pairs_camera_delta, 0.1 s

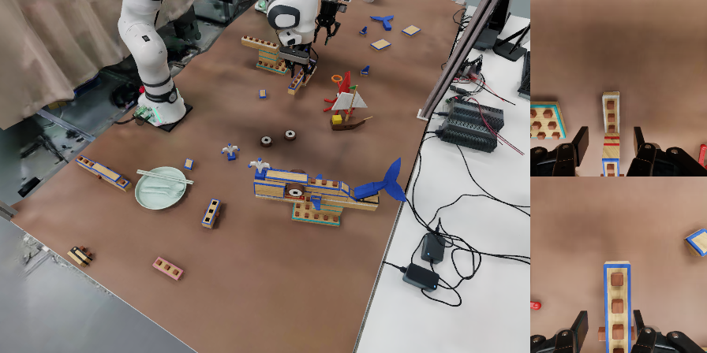R 147 -438 1273, 1 56 83, -90 -36 26, 52. L 264 -643 1384, -16 82 55, 90 36 -26, 52. Camera 901, -1 -57 -82

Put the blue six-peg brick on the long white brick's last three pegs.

R: position x=-10 y=+0 z=-9 rotation rx=-1.1 ry=+0.3 rz=+0.4 grip=+1 | L: position x=-4 y=-7 z=-1 rotation rx=+1.2 ry=-0.5 rz=+0.2 grip=+1
